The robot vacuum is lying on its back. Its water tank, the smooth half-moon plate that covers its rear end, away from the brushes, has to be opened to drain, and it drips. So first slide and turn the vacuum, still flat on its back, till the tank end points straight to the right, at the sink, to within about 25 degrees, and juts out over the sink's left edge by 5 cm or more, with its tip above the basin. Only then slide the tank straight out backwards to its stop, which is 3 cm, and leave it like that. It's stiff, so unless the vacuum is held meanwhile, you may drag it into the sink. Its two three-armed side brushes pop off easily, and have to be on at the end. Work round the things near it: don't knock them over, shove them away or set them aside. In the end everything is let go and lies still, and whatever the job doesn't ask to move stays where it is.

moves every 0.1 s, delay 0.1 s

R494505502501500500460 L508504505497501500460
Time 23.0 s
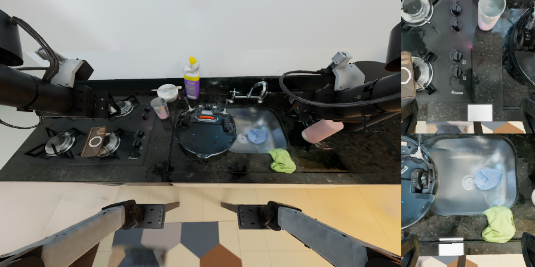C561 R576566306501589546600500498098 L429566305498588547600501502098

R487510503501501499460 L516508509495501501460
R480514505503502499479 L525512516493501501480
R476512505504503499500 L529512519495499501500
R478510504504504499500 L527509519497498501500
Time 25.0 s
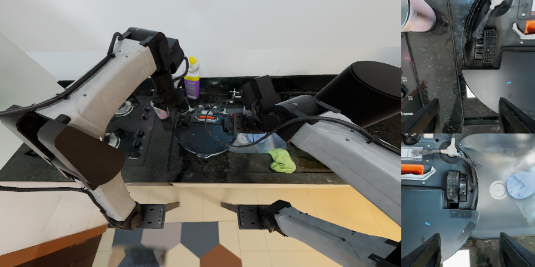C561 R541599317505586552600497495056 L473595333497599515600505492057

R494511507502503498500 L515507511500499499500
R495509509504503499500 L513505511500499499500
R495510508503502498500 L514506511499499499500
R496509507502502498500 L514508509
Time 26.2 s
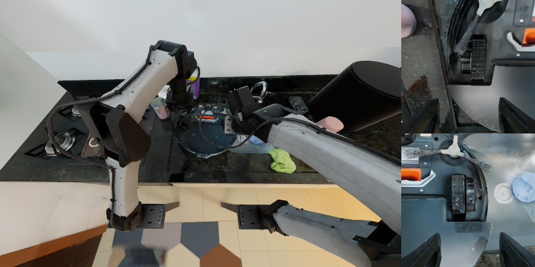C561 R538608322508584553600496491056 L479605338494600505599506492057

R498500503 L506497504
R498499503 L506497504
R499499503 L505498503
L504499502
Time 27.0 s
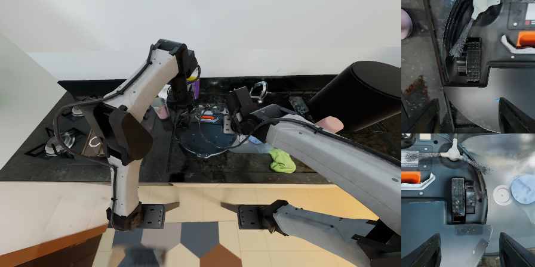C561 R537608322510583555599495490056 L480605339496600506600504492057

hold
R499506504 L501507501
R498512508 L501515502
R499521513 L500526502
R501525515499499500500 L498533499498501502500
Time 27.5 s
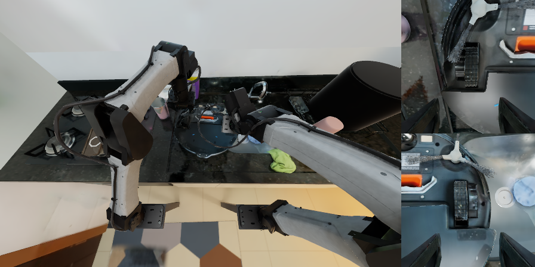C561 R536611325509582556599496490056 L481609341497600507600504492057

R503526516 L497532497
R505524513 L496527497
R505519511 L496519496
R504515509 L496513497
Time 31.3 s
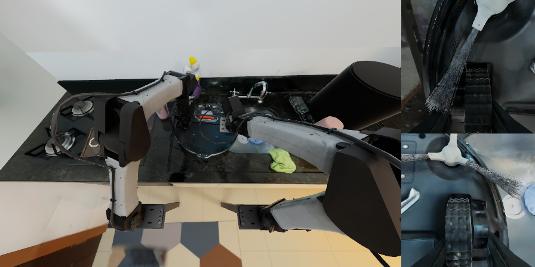C561 R538626335509583555600495492034 L480627341494600508599506490035

R499499516500485501490 L502502479496485499490
R499500524500479500490 L503503471495480499490
R496499528500475499490 L507505465494476499490
R495498531501473498490 L510506463494475499490
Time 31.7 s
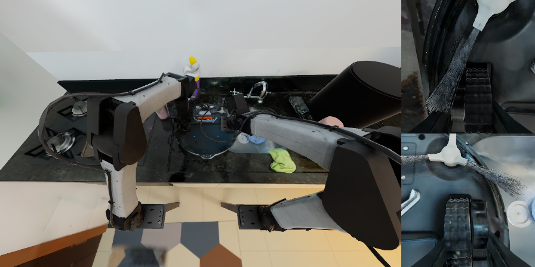C561 R537626339497584555600498508034 L479627335495600504599505509035

R493498531502473498490 L513508462493475499490
R491500531502473498490 L517509462493475499490
R488498528502473498490 L519510462492475498490
R487495526502473499490 L521511462491475497490
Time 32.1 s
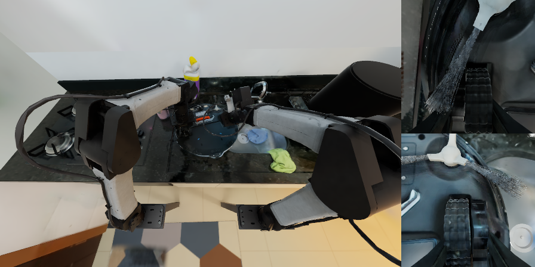C561 R535626345484584552595499531034 L480627327495600501594504532035

R483495529503469499490 L524511462490472497490
R482492525504470499490 L526512462490472496490
R477491526504467499490 L528512463490469495490
R474490524504466500490 L529510463489470494490
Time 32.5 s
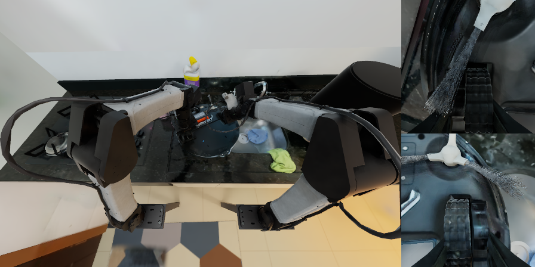C561 R534626349474584547587499549034 L483627321497600498586504551035

R470491528505464500490 L531508465489466493490
R470489520506467502490 L532508466489468493490
R469488515506468502490 L533507468489469492490
R467490514505468503490 L534507470490469492490
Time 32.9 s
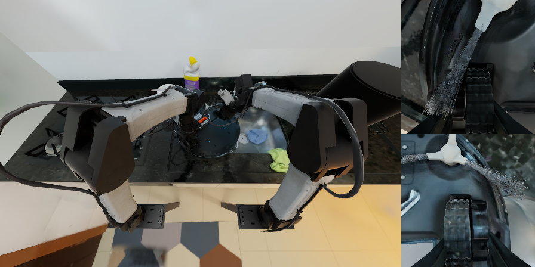C561 R530626355463585537570500572034 L489627314502600495569503573035

R464488512505467503490 L536508473490469491490
R460489510505467504490 L537508474490468490490
R458489506506467505490 L536507477490468490490
R456490503505468506490 L534507479490469490490
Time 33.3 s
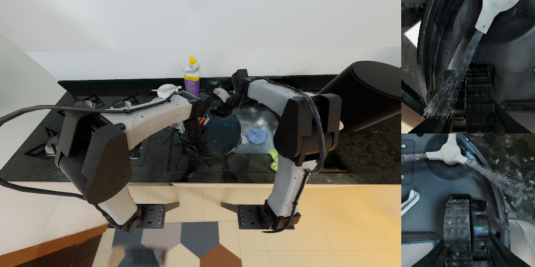C561 R526626359456586525550500587034 L496627309509599494548501587034

R460490500505473506490 L529508482491474492490
R460491498505476506490 L527508484492480492490
R462491496504478506490 L525505487493485492490
R462492496504479506490 L524504488493488492490
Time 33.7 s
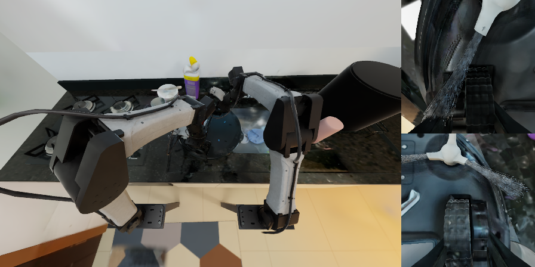C561 R520626361451586516531500595034 L501627306514599496531500595034

R462493495504479506490 L525505489494490492490
R464493494503481506490 L523505490494492492490
R463494493503480506490 L524507489495496492490
R462496492503480507490 L525506490497499492490
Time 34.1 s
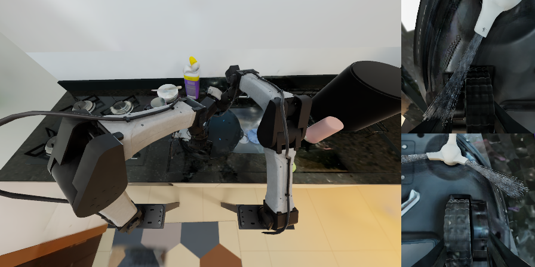C561 R518626361450586512524500597034 L503627305517599496523500597034

R462497491503480507490 L524504490497501493490
R464497491503483507490 L522504490497503494490
R467496490503485507490 L521504491498505494490
R469496490503486506490 L520504491498506494490
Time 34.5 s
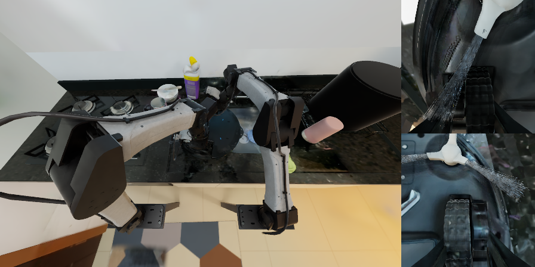C561 R516626362449586509518500598034 L504627305519598497518500598034

R469496490503486506490 L520503491498506494490
R500500500500500500490 L500500500500500500490
hold
L502500501
R497500499 L502500501
R497500499 L502500501
R497500499 L503500501
R498500499 L502500501
L502500501
L503500501
L503500501
L502500501
L502500501
L502500501
L502500501
L502500501
L503500501
R499500499500499500520 L503500501
R499500499500499500520 L502500501
R499500499500500500517 L502500501
L502500501
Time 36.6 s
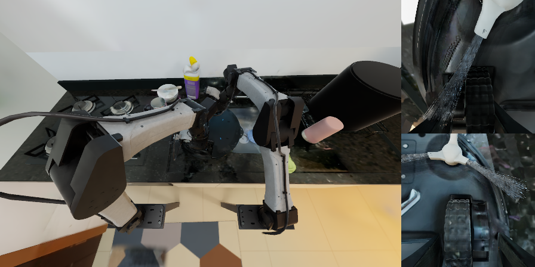C561 R516626362449586509517499599052 L504627305519598497518500598034

L502500501
L502500501
R503490499 L502500501
R506481499
R510469499
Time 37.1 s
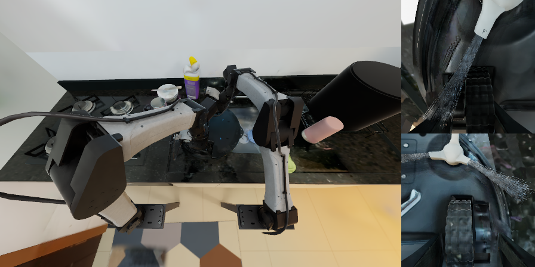C561 R516626360450586507517502599052 L504627305519598497518500598034

R513457504503501501500
R515456498499506505500
R518462492495511509500
R522468482490515512500
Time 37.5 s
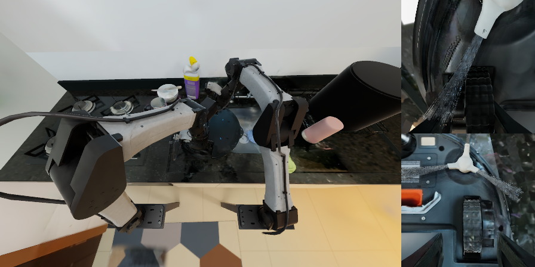C561 R517618358448585505519506598052 L504627305519598497518500598034

R522464472488517514500
R519461469489518515500
R517463469490519515500
R518468468488519515500
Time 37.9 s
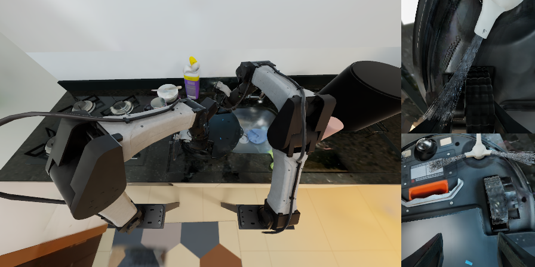C561 R524613347438579501533525591052 L504627305519598497518500598034

R519474468487519515500
R521477470487519515500
R521479469487519515500
R523480471487518515500
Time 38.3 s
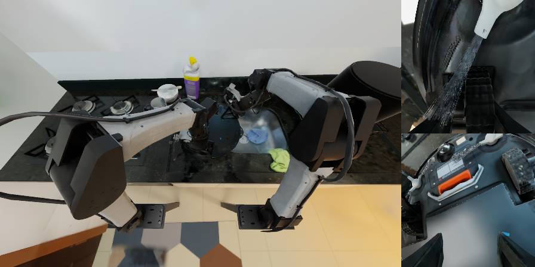C561 R530610336429570500545545577052 L504627305519598497518500598034

R524481472488518515500
R526484475488518515500
R527487475488518515500
R529490479489518515500
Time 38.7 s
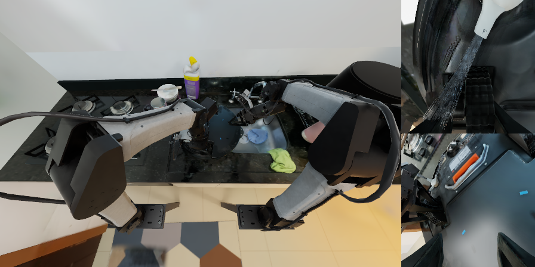C561 R538610326420560503550564559052 L504627305519598497518500598034

R530492480489517515500
R532496484489517514500
R532499486489516514500
R531505491490516513500
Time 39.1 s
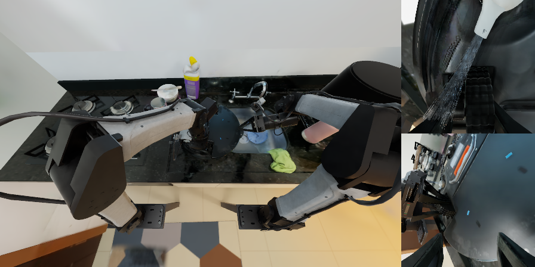C561 R547611320414550509550577540052 L504627305519598497518500598034

R531513495489516514500
R527523499487516514500
R525527502486516514500
R519529507486516514500
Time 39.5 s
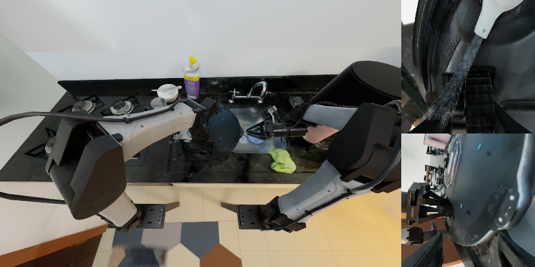C561 R557618318410539518542589517052 L504627305519598497518500598034

R515529511486516514500
R509519508489512511500
R502512508487513512500
R499509511486515512500
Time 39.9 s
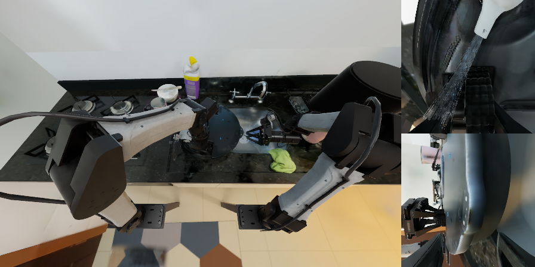C561 R560627321409533526535594504052 L504627305519598497518500598034

R498505507486512511500
R494500504487509510500
R491499505492505506500
R488497504494503504500
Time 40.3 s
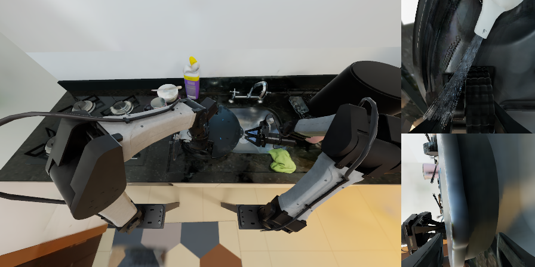C561 R559631323410529533529596493052 L504627305519598497518500598034

R490494503496502503500
R493491504498502502500
R494489505
R494489505
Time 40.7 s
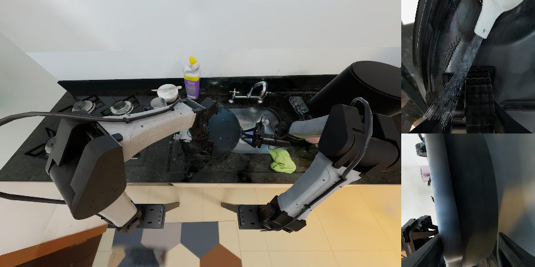C561 R555633324410529533526596489052 L504627305519598497518500598034

R493490505
R494490504
R496490503
R499490502
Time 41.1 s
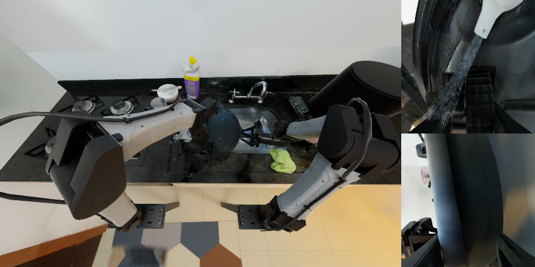C561 R553633325410528533525596488052 L504627305519598497518500598034

R501490502
R501490503
R501490503
R501492502
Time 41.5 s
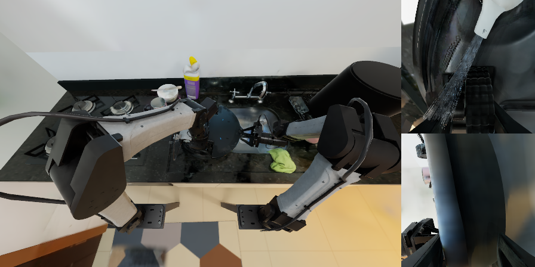C561 R553632325410528533525596487052 L504627305519598497518500598034

R501496501
hold
hold
hold
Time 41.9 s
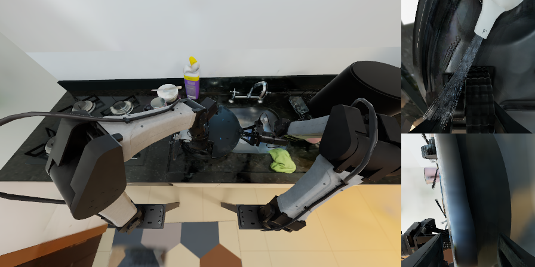C561 R553631326410528533525596488052 L504627305519598497518500598034

R500500500500500500460
R500500500500499500460
R500500500500500500468
R502505501499500498478
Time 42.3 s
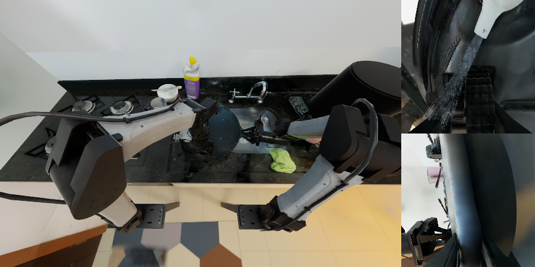C561 R553630326409526534524597490022 L504627305519598497518500598034

R501505500498500498478
R501504500498500498478
R501504501
R501504501
R501504501
R501503501
R501503501
R501503501
R501503501
R501503501
R501503501
R501503501
R501503501
R501503501
R501503501
R501503501
R506502501 L496501500
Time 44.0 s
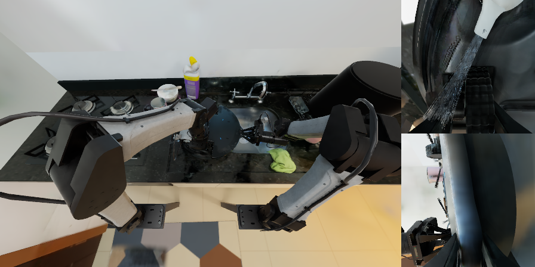C561 R553630326410526534524597490022 L504627305519598497518500598034

R511503503 L492501500
R518503504 L485502500500500502490
R523503505 L478503501501501503490
R530503506 L471504501501501504490
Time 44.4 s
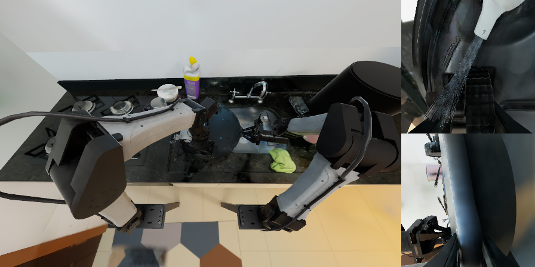C561 R553630326408526530525596490022 L505627305520598497517500599034

R536503507501504499490 L466505500501502505490
R543503507502506498490 L460506501502502507490
R548503507503507498490 L454507501502503510490
R552503506503508497490 L454507501503502512490
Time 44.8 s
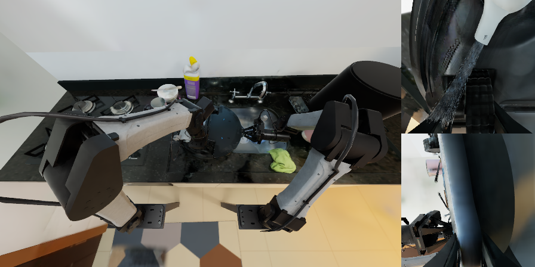C561 R556630326406526524524597489022 L505627306528596495517500599034

R552503506504509497490 L455507501504502515490
R546503506503510498490 L454507500504502516490
R544503506503510498490 L454507501504502517490
R544502507503510498490 L454507501504502517490
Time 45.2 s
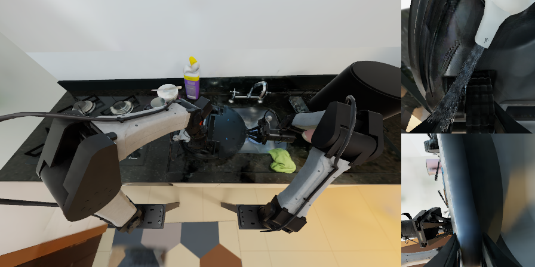C561 R561630325406526524524596489022 L505627306529595495517500599034

R544503507503510498490 L454507501504502517490
R546503506503510498490 L454507501504502517490
R548503506504511498490 L454507501505502518490
R551503505504512498490 L454507501505502518490
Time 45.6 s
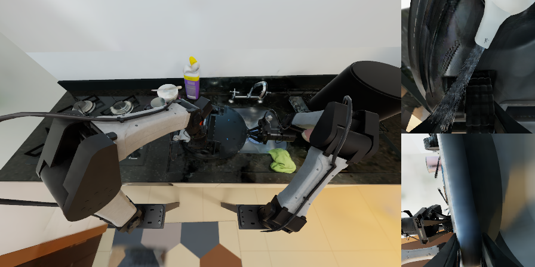C561 R561630325406526521524597489022 L505627306530595495517500599034

R553503505504513498490 L454507501505502519490
R552503506504514498490 L453507501505502519490
R550503508504515498490 L451507502505501519490
R548503509504515498490 L450507503505501520490
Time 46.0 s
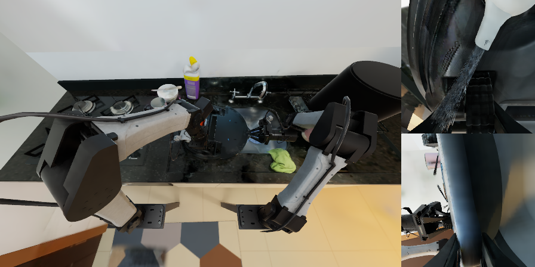C561 R562630324405526519524596489022 L506627305531595495518500598034

R548502509504515498490 L450507502505501520490
R548502509504515498490 L450507503505501520490
R548503509504515498490 L450507503505501520490
R548502509504515498490 L450507503505501520490
R548502509504515498490 L450507503505501520490
R548503509504515498490 L450507503505501520490
R535502507503511499490 L464505502504501515490
R523502504502507499490 L478503502503501509490
R511501502501504500490 L490502501502500505490
R499501500500500500490 L503500500500500500490
R500501500500500500534 L501500502501500500523
R501502501501501500534 L499501503501499501523
R502501502501502501525 L498501502500499501519
R501497505503505504500 L494502505501496503500
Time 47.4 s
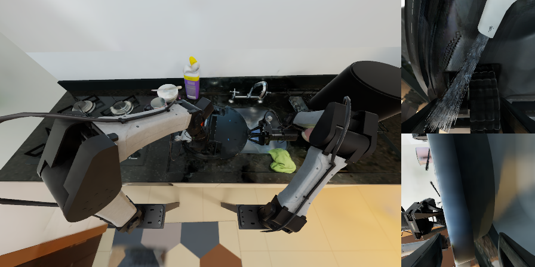C561 R563632323406531514530595488054 L508627304533594493522500598056

R501494508504506505500 L491503507501494504500
R500493509504507506500 L491503508501494505500
R508489506502514503500 L488494508501494505500
R515486502501520499500 L486486508501494504500
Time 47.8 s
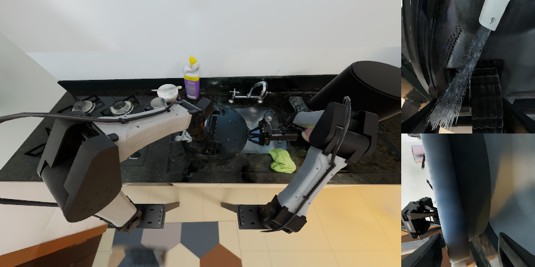C561 R563633323406532514531594489055 L508627304533594492523500597056

R521472492496524497500 L487474508502495502500
R527463484493525496500 L485464509503496501500
R521458478491525496500 L484456510504497500500
R514459476492524496500 L485450511506497499500
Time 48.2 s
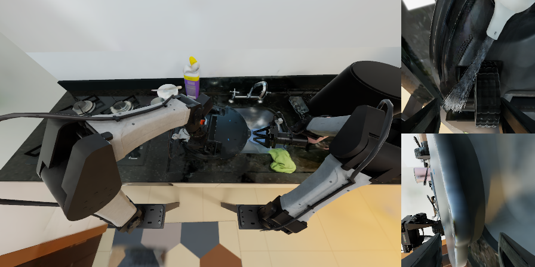C561 R571627320417542537538591483055 L504621303529595489520506598056

R506471483492517500500 L490460510507498498500
R501483490494511503500 L493474508507499498500
R498494495496505505500 L494485505505499499500
R497495495498503504500 L493489504504499500500
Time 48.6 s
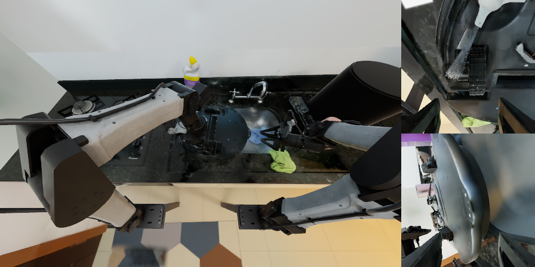C561 R573621316424548544538588472055 L503614305530595491519503598056

R498492497501502504500 L493489504504499500500
R498492498501502503500 L493489504504499500500
R498492499502502503500 L495489503503499500500
R497492500502501503500 L497492502
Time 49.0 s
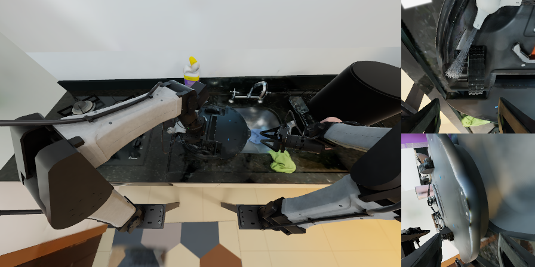C561 R573621315424548544537588470055 L502612306530595493519501598056

R498493500502501502500 L499496502
R499496500
R500498500
hold
